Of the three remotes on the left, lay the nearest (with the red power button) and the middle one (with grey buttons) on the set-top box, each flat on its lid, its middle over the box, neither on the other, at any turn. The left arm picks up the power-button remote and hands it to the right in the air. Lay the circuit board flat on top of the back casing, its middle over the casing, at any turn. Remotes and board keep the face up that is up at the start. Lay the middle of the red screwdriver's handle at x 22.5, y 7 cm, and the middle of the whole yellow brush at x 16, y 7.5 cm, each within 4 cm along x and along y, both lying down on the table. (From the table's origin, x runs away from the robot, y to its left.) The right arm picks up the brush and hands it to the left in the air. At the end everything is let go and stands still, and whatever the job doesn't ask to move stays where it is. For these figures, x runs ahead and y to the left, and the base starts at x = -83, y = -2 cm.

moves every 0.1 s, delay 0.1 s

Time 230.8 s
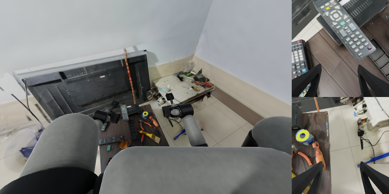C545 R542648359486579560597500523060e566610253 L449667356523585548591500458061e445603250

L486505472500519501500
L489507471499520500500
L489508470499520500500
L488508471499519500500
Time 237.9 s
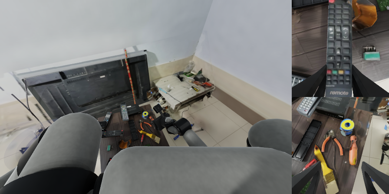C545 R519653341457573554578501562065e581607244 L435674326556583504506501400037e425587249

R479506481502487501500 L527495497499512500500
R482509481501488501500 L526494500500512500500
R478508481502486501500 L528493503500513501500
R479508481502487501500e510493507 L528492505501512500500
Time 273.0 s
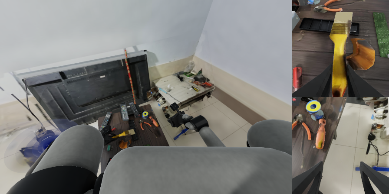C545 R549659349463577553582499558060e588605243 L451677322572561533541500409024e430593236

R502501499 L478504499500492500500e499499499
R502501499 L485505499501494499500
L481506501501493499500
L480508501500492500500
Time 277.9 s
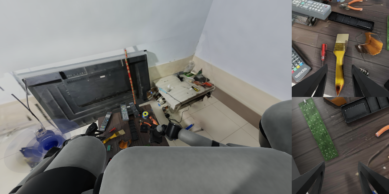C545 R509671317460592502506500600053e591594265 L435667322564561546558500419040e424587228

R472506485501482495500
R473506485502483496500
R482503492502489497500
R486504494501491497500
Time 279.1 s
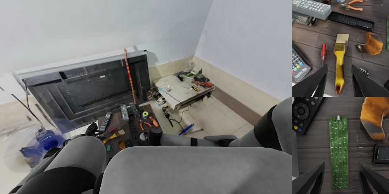C545 R493679306472596491468500595053e577594275 L435667322564561546558500419040e424587228

R497507498
R497506499
R498503499
hold
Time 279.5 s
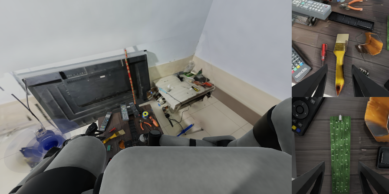C545 R492681305473596491467500594053e576595274 L435667322564561546558500419040e424587228

hold
hold
hold
hold
hold
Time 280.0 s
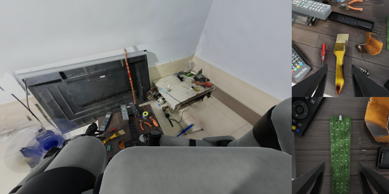C545 R492681305473596491467499594053e576595274 L435667322564561546558500419040e424587228

R499505499499499500500
R500510499
R501509498
R501507498
R499507500
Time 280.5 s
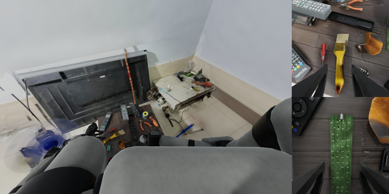C545 R492684304473596490466500594053e575596274 L435667322564561546558500419040e424587228

R500505501
R500504500
R500505500
R500506500
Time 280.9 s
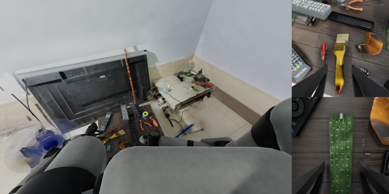C545 R492686305473596490466500594053e574596274 L435667322564561546558500419040e424587228

R501505499
R500503500
R500503500
R500502500
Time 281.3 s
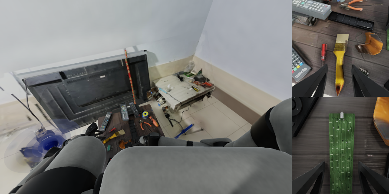C545 R492688305473596490466500594053e573597273 L435667322564561546558500419040e424587228

hold
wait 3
R501502500
R501504500
R500503500
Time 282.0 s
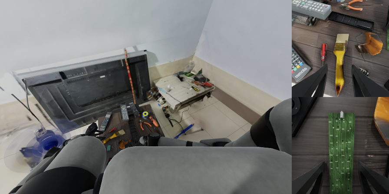C545 R492689304473596490466500594053e573597273 L435667322564561546558500419040e424587228

hold
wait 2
R500501500500499499495
R500501500500499499495
R501501500500500500495
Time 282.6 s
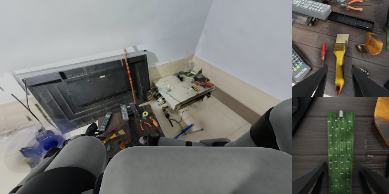C545 R492689305473596490465500594049e572597273 L435667322564561546558500419040e424587228

R502501500500500500495
R500500499500500500495
R500500499500500500495
R501500499500500500495
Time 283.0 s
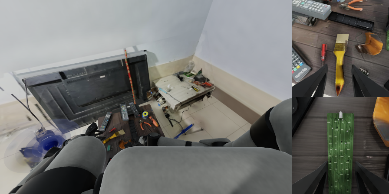C545 R491689305473596490465499594042e572597273 L435667322564561546558500419040e424587228

R501500499500500500495
R500499500500500500495
R500499500500500500495
R500499500500500500495
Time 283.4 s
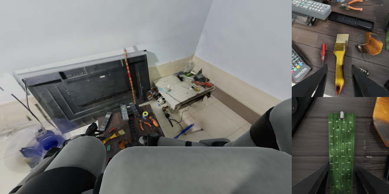C545 R491689305473596490465499594038e572597273 L435667322564561546558500419040e424587228

R500500500500500500508
hold
hold
hold
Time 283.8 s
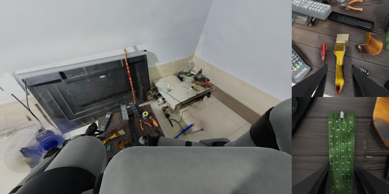C545 R491689305473596490465499594038e572597273 L435667322564561546558500419040e424587228

R500496500
R500492500
R500485500
R499479502499501500500
R496475512500508500500
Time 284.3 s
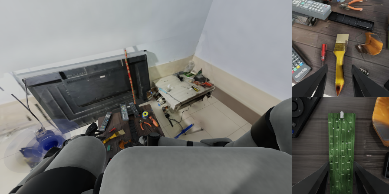C545 R491686304473596490465500594038e574597273 L435667322564561546558500419040e424587228

R493475518500515500500
R489482521500518501500
R487488522500519501500
R484493519499518501500
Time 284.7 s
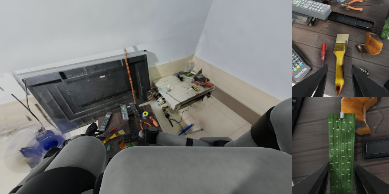C545 R491678313473596497485499599038e572597274 L435667322564561546558500419040e424587228

R485497519499518501500
R488500521499519501500
R488502519499519501500
R487503519499519501500
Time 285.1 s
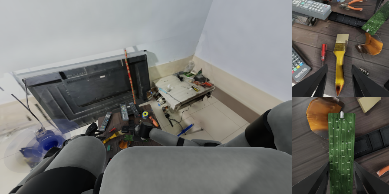C545 R486677322472596505512499599038e563600272 L435667322564561546558500419040e424587228

R486504519499519501500
R486505520500519501500
R487505519500518500500
R490502510499511500500
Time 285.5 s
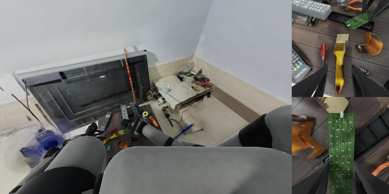C545 R483680331473596512539499592038e551603271 L435667322564561546558500419040e424587228

R491502509500509501500
R494504512500510500500
R495506509500509500500
R491501507500506501500
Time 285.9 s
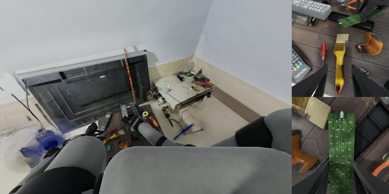C545 R481682335476596515552499585038e542602271 L435667322564561546558500419040e424587228

R493502507500504501500
R495504506501504500500
R496504505501504500500
R495503502
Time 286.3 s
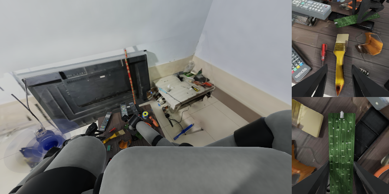C545 R480683338477596517558499581038e538601271 L435667322564561546558500419040e424587228

R497503502
R498504502
R499503501
R499500501
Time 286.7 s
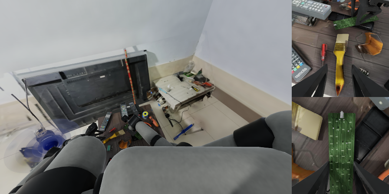C545 R479685338477596517559500581038e536600272 L435667322564561546558500419040e424587228

R498499502
R498499503
R498499502
R499499502
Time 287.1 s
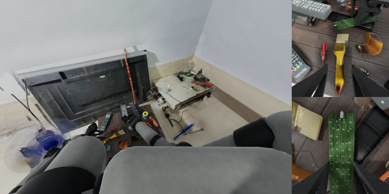C545 R479686338477596517559500581038e536600272 L435667322564561546558500419040e424587228

R499499502
hold
hold
hold
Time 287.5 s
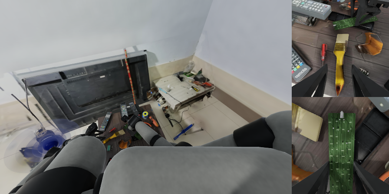C545 R478685338477596517559500581038e535600272 L435667322564561546558500419040e424587228

hold
R500499500500501500517
R500499500500501500517
R500499500500500500510
hold
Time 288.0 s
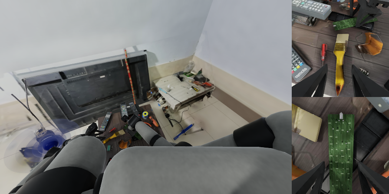C545 R478685338477596518559499581054e536600272 L435667322564561546558500419040e424587228

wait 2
R500488499
R500476499
R498459501
R500451499
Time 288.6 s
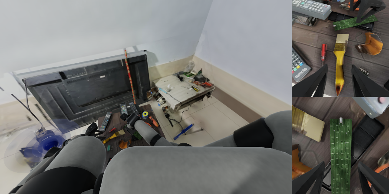C545 R478678338477596518559499581054e537600271 L435667322564561546558500419040e424587228

R501468501
R501489502
R502503497
R501504496
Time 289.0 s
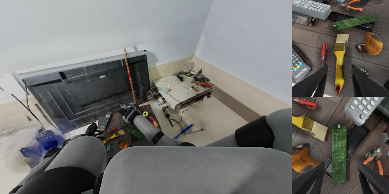C545 R478666340477595520559498580054e540601272 L435667322564561546558500419040e424587228

R499502496
R499502497
R500502498
R501502498
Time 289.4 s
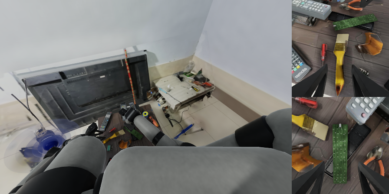C545 R478667339477595519559498581054e540601272 L435667322564561546558500419040e424587228

hold
hold
hold
hold
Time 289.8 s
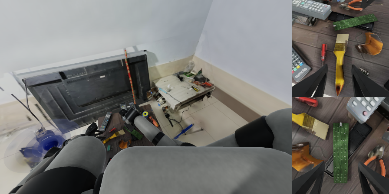C545 R478667338477595518559499581054e540601272 L435667322564561546558500419040e424587228

hold
hold
hold
hold
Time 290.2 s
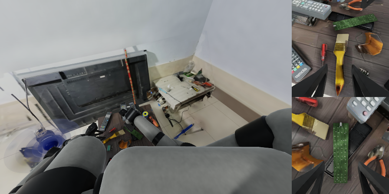C545 R478667338477595518559499581054e540601272 L435667322564561546558500419040e424587228

hold
hold
hold
hold
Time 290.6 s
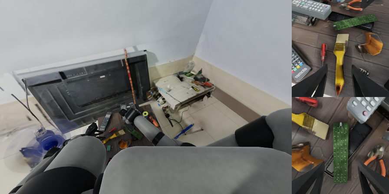C545 R478667338477595518559499581054e540601272 L435667322564561546558500419040e424587228

hold
hold
hold
hold
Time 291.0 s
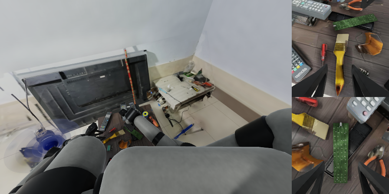C545 R478667338477595518559499581054e540601272 L435667322564561546558500419040e424587228

done
